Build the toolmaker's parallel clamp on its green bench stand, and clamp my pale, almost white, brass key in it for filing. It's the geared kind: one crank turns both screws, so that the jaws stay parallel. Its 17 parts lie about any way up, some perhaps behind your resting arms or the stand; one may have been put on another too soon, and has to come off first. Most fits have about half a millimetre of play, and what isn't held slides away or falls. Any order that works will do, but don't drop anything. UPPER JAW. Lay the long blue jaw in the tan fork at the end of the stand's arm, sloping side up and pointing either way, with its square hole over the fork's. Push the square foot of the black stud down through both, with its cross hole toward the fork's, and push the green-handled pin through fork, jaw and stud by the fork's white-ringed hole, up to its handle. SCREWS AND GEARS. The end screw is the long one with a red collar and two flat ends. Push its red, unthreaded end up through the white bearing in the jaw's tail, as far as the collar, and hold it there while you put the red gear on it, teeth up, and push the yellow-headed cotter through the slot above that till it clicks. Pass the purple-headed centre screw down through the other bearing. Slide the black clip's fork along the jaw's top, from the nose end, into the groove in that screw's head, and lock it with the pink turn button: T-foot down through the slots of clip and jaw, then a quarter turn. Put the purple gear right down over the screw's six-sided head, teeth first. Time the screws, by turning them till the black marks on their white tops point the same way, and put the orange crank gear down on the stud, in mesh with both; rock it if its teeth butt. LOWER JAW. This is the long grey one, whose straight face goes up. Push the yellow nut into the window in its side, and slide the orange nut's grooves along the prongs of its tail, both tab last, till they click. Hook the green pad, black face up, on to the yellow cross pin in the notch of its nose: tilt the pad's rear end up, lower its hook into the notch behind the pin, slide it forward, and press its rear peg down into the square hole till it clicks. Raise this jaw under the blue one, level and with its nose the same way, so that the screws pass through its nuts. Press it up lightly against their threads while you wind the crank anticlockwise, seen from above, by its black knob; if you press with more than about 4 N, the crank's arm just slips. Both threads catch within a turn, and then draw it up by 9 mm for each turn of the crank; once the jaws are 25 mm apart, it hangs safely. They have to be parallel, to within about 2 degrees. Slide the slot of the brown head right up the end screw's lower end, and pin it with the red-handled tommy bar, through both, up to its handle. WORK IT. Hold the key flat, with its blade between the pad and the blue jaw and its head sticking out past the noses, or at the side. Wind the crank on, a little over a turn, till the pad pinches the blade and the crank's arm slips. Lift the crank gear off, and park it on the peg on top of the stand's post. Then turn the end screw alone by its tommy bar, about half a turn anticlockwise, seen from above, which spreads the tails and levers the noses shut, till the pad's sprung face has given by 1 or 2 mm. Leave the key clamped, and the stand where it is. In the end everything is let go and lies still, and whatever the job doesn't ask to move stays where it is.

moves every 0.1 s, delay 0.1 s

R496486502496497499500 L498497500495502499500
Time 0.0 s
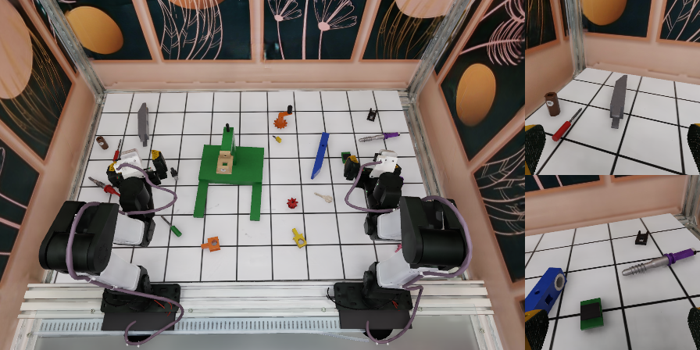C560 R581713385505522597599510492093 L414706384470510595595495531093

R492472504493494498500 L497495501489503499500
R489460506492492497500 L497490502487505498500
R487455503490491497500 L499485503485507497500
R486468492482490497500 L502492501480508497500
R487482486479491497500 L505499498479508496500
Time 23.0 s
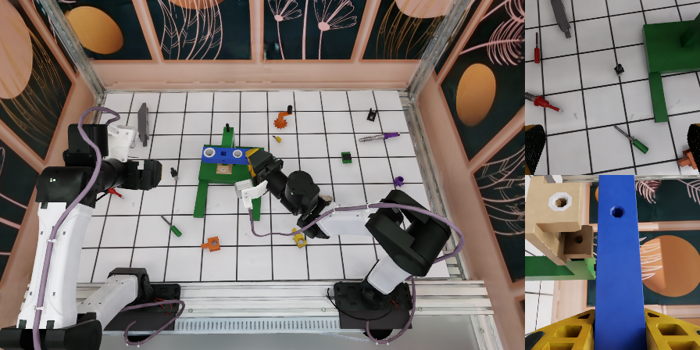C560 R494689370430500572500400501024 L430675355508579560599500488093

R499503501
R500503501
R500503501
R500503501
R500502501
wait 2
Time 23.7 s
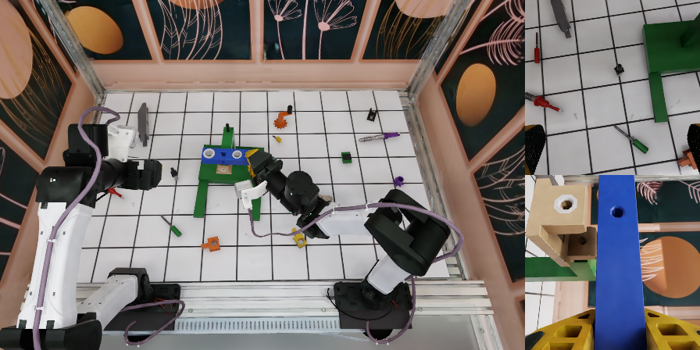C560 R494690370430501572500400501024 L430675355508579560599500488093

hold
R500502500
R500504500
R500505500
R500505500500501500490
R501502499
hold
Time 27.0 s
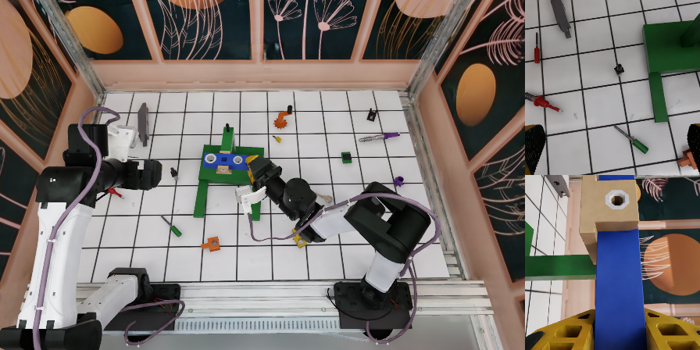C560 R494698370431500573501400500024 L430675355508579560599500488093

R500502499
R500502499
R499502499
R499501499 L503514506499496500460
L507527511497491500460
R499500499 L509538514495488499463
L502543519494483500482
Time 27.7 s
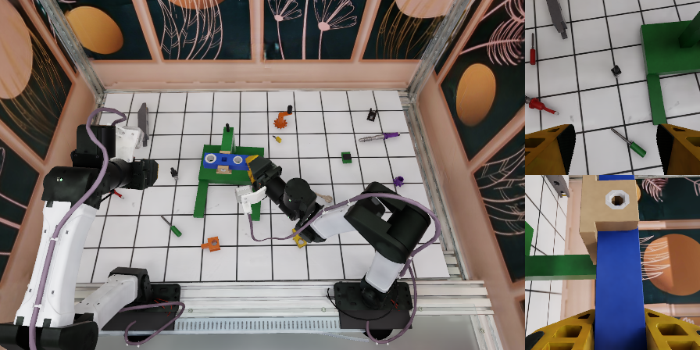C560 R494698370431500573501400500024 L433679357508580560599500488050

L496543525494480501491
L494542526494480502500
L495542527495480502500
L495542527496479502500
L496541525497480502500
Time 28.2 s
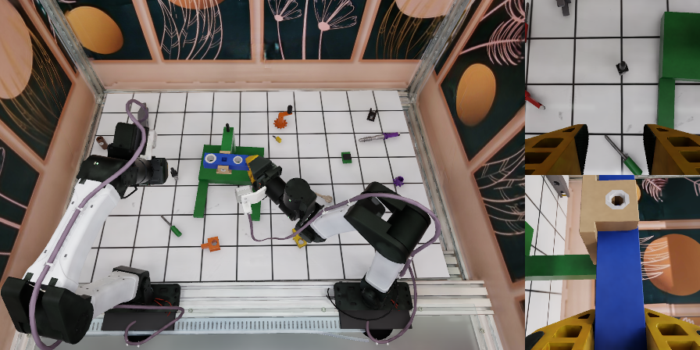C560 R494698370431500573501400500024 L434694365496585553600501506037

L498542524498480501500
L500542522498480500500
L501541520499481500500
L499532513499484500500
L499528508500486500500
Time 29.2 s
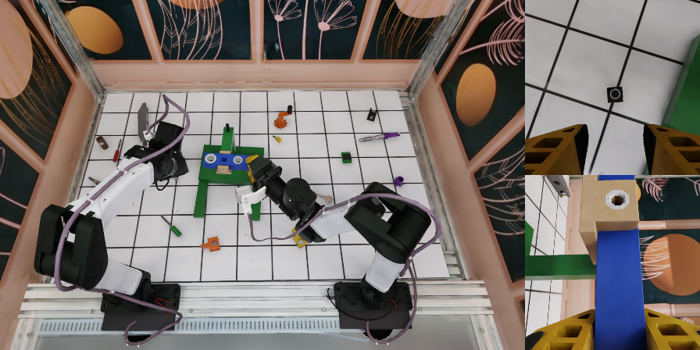C560 R494698370431500573500400500024 L438714379483586548594498535037

L497522497497493502500
L497522496496493502500
L497523496496493502500
L496522495496494502500
L495519494496495503500
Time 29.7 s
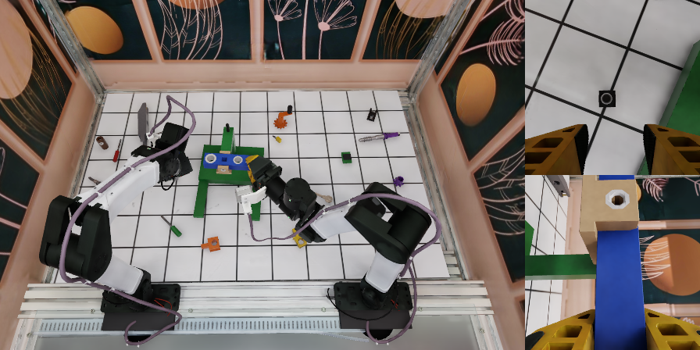C560 R494698370431500573500400500024 L440717380482586548592496540037

L494516493496496503500
L493515492496496504500
L493515491495497504500
L493515491495497504500
L494514492495498503500
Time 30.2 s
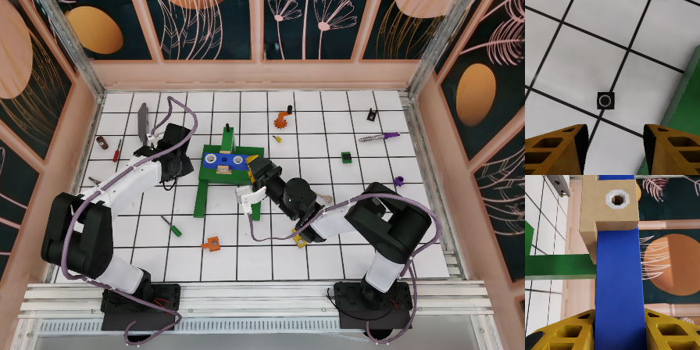C560 R494698370431500573500400500024 L439719381481586548591497542037

L496509494497499502500
L497504496
L498501497
hold
hold
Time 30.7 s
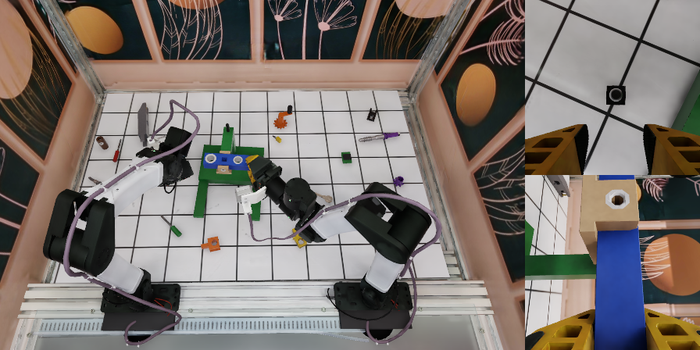C560 R494698370431500573500400500024 L438722379478587545590500544037

L497509504499501500512
L494516508499502500512
L493521512499503500506
L495515511500504499500
L497510513502504498500
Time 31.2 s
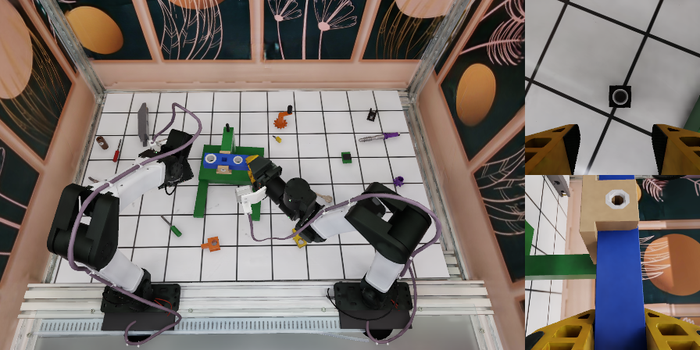C560 R494698370431500573500400500024 L437727379477587543590503543048

L499508514503504498500
L500510513502503498500
L500510511501503498500
L500508510501503497500
L499507510501502497500
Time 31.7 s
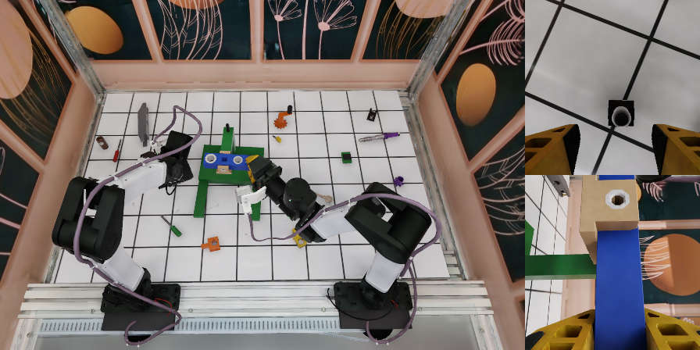C560 R494698370431500573500400500024 L436731382477587544591503542048

L499508510501502497500
L499508509500503497500
L500507508500503497500
L500505507501503498500
L501503506501503498500
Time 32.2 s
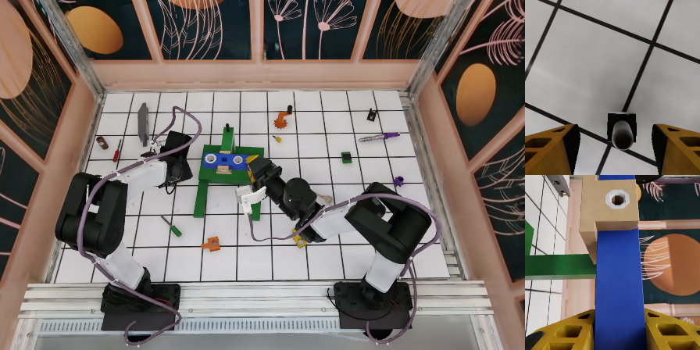C560 R494698370431500573500400500024 L435733384477587544590502543048

L501502505501503498500
L501502505500502498500
L501502504500502498500
L501502504500502498500
L501501504500502498500
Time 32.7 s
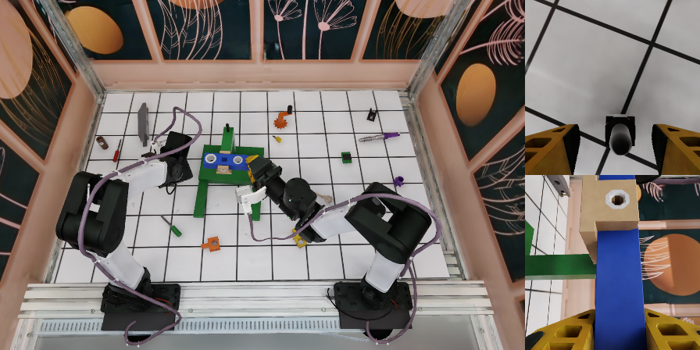C560 R494698370431500573500400500024 L435734384477587544591502542048

L501500503
L501500502
L501499502
hold
hold
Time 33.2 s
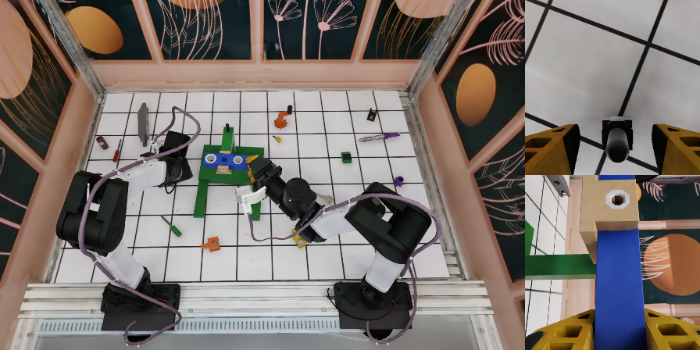C560 R494698370431500573500400500024 L435734385480587544592501540048

L500498502
L500498501
L500498501
L500498501
L500498501
L500498502
L500498501
L500498501
L500498501
L500498501
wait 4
L500499500500500500460
L500500500500500500460
L500500500500500500473
L500500500500500500484
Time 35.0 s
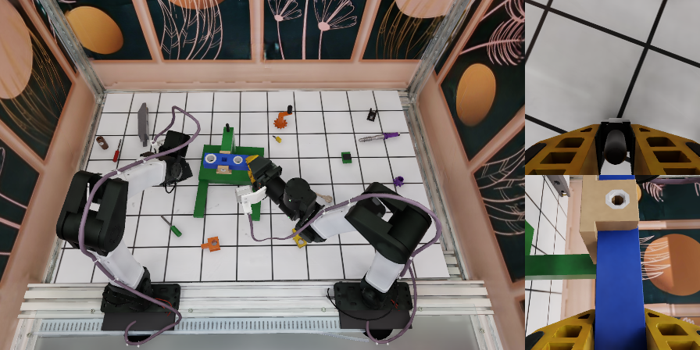C560 R494698370431500573500400500024 L436734385480587545592501540017

L500500500500500500484
L500500500500500500484
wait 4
L502478499
L503455498501501500490
L510437494504505499490
L516428486507509499490
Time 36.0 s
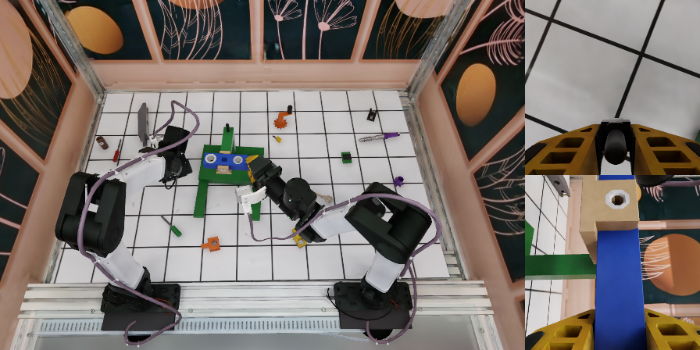C560 R494697370431500573500400500024 L436727387480587546592500540017

L520432476506513499490
L525440471503516501490
L528445468500517502490
L529446467499517502490
L532448466497516502490
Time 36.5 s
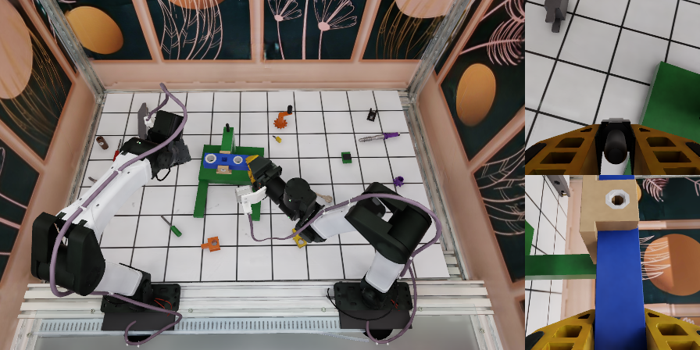C560 R494697370431500573500400500024 L444699383489580559596493527017

L534450465495516503490
L541457469492516504490
L546465473490515506490
L542484480490512507490
L534502485490508507490
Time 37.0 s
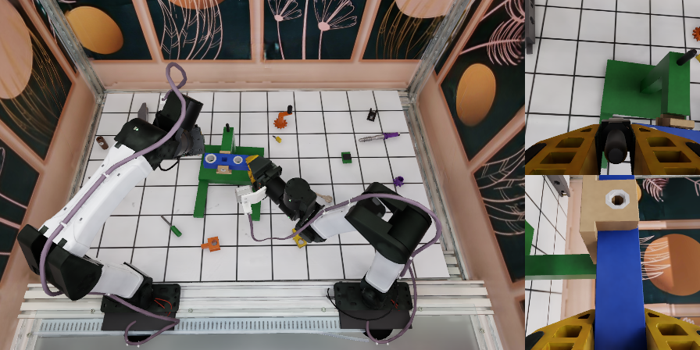C560 R494697370431500573500400500024 L462675376502579561600493506017

L525509487491504507490
L522504492494503505490
L517500494497502504490
L511507495499501503490
L508513495499500503490
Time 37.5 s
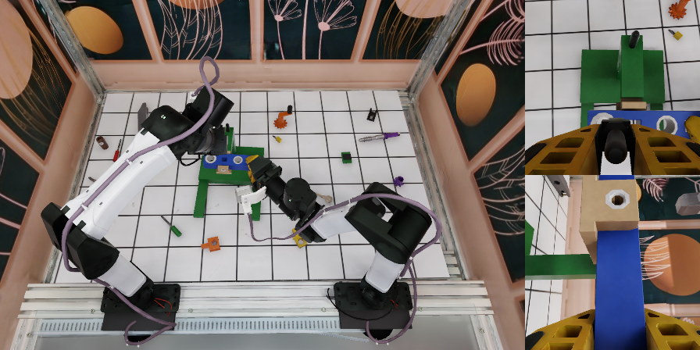C560 R494697370431500573500400500024 L474675374504583555600497497017

L507515496499500503490
L508518497499500503490
L508519499499499503490
L509519500
L509517501
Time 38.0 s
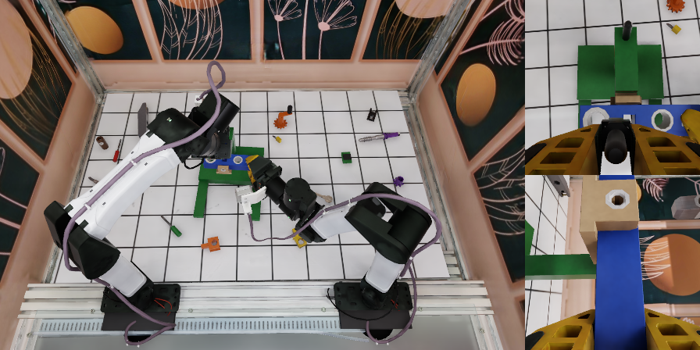C560 R494697370431500573500400500024 L476677372504584554600498495017

L509517501500500502490
L509516502
L508515501
L507514501
L505512500
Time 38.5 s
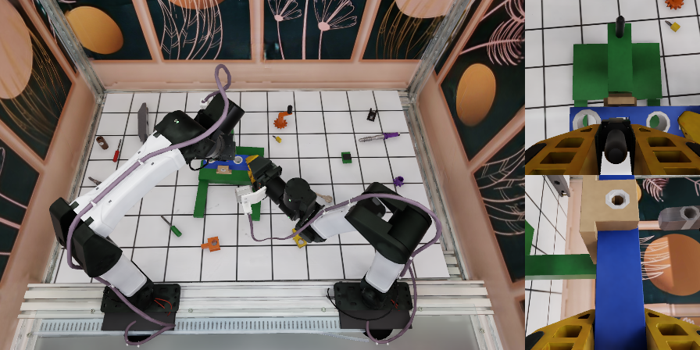C560 R494697370431500573500400500024 L478679373504584554600499495017

L504511500
L504511500
L504511500
L503509500
L501505500
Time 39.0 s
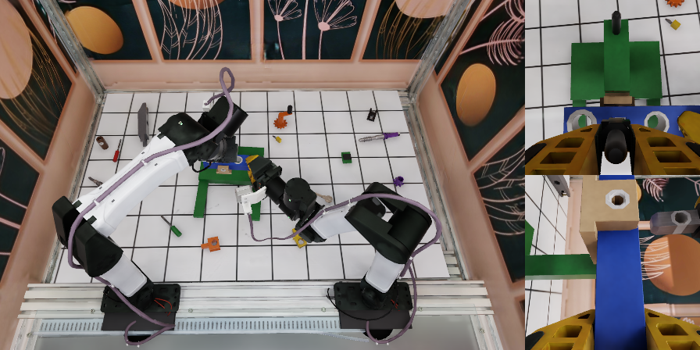C560 R494697370431500573500400500024 L479681373503584554600500495017

hold
hold
hold
hold
hold
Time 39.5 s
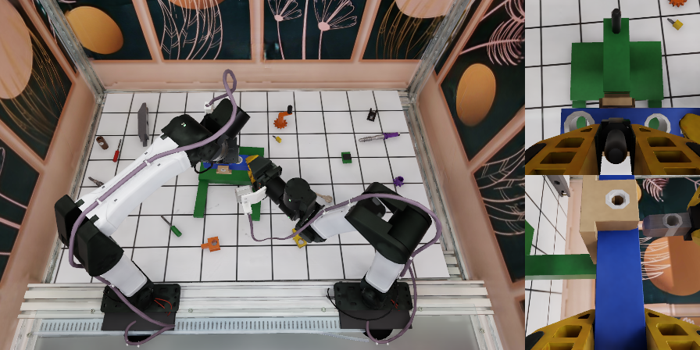C560 R494697370431500573500400500024 L479682373502584554600501496017

R501500501
R502500502500500501490
R502500502
R502500502
R502500502
R502500502
R502500501
R502500501
R502500501
R502500501
L500500500499500500490
L499501500497500500490
L500502500495500500490
L500502500494500501490
L500502500494500501490
L501501499495500500490
L500501498496500500490
L500500499496500499490
L500499500496500499490
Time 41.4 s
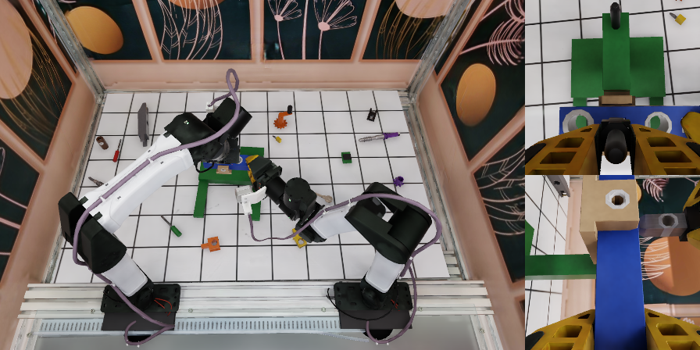C560 R494697370431500573500400500024 L479683373501586552600502495018

L500500500497500499490
hold
L498502500
L498501501
hold
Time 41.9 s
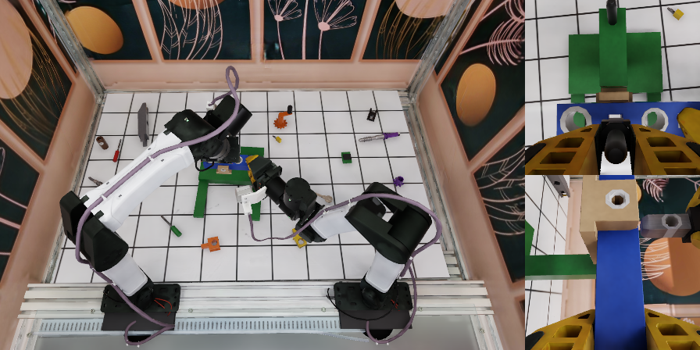C560 R494697370431500573500400500024 L480683372502587549600501495018

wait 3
L500501500
L500503500
L500504501
L500506501
L500508500
L500510500
L500509501
L501506501
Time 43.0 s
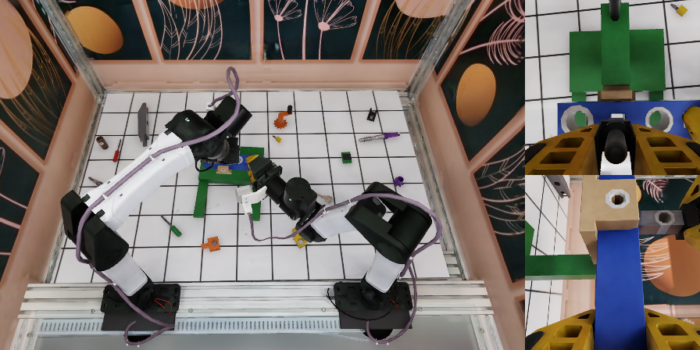C560 R494697370431500572500400500024 L479684372501588548600502495018

L501505501
L501505501
L501505501
L500503500
hold
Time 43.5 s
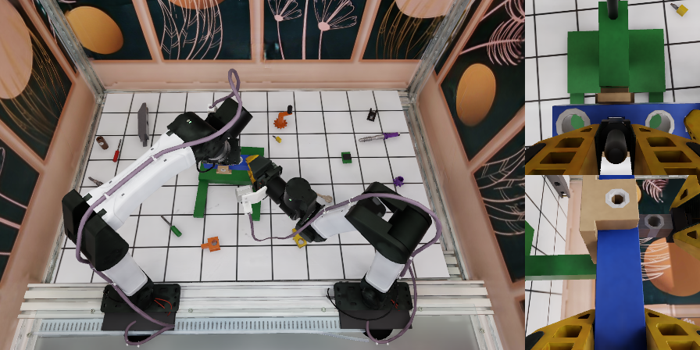C560 R494698370431500572500400501024 L480686372501588548600501495018

L499497500
L499495500
L499495499
L499495499
L499496499
L499497500
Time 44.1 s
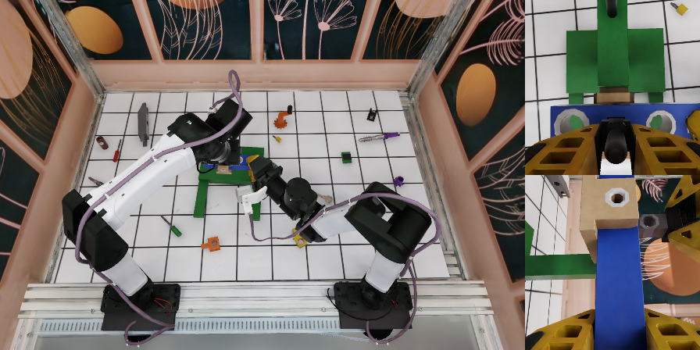C560 R495698370431500572501400501024 L480687372502587549600501495018

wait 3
L500503497497500502490
L501506495495501503490
L501509495496501503490
L501512495496501503490
L500515495496500503490
L499518496496500503490
L499520496496500503490
L499519496496500503490
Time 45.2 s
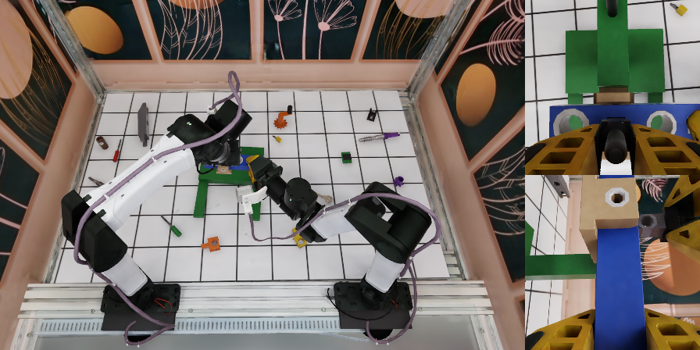C560 R495698370431500572501400501024 L480688372502587549600500495018

L498518496496500503490
L498518496496501503490
L499516496497501503490
L499513495497501502490
L499511495497501502490
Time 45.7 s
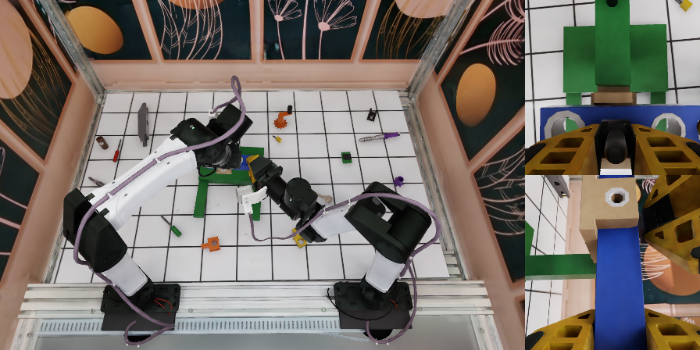C560 R495698370431500572501400501024 L480691372502588548600501495018

L499508497498501502490
L501504499499501501490
L501505499
L501505498
L501505498
L501505498
L501505498
L501505498
L501505499
L500505499
L500505499
L500504499
L500504499
L500504499
L500504499
L500504499
L500504499
L500504499
L499507497497500502490
L498510494495501503490
L497513492494501504490
L496516489492501504490
L496519490492501504490
L497521490493501504490
L497521491493501504490
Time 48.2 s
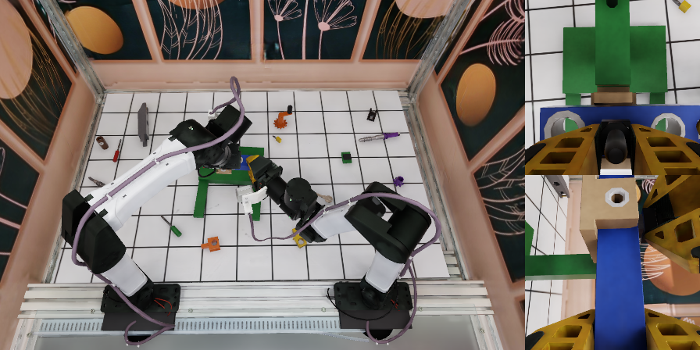C560 R495698370431500572501400501024 L480691372502587549600500495018

L497520491492501504490
L498516493494501503490
L499512496496501502490
L500508498497500501490
L501504500498500500490
L501505499
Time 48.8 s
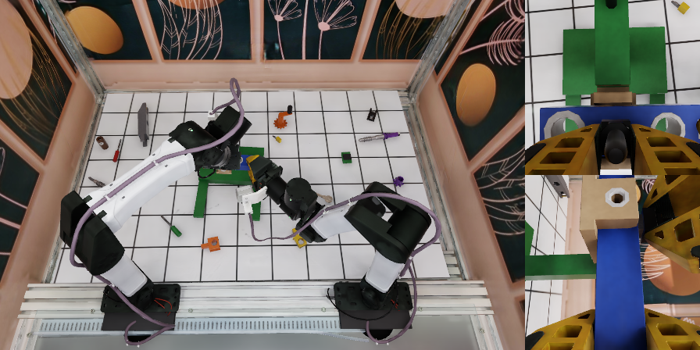C560 R495698370431500572501400500024 L480691372502587550600500495018

L501505499
L501505499
L501505499
L501505499
L501505499
L501505499
L501504499
L501505499
L501504499
R500500500500500500514 L501504499
R500500500500500500506 L501504499
L501504499
R501500502
R501500503 L501499499
R501500503 L502499499
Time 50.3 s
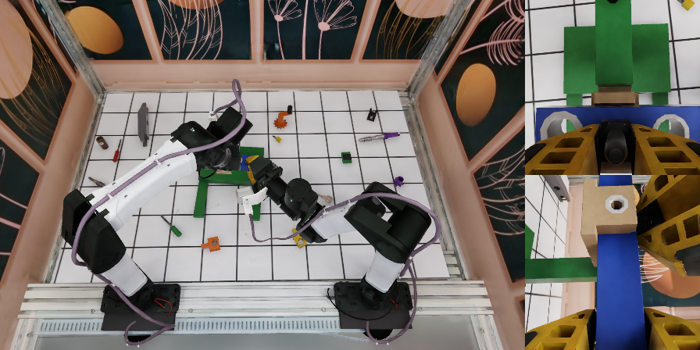C560 R494698370430499571501400500030 L480692372501587549600502495018

R501500503 L502499499
R501500503 L501499499
R501500502
R501500502
R501500502 L502499499
R501500502 L502499499
R501500502 L501499499
R500500502
hold
L502499499
L502499499
L502499499
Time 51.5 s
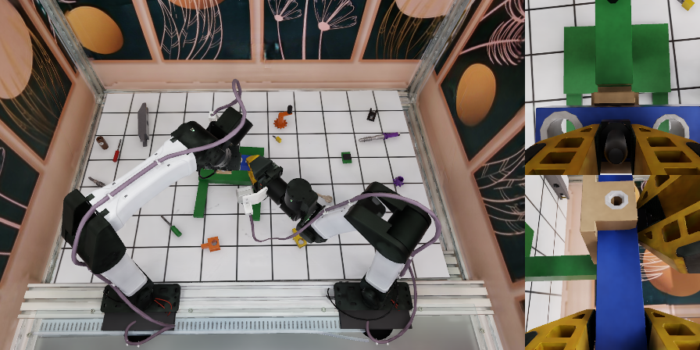C560 R495698370430499572501400500030 L480692372501587549600502495018

R499500501500500500470
R499500501500500500470
R499500501500500500477
R499500500500500500476
R499500500500500500476
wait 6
R500500501 L500498500500500500514
L500497500500500500512
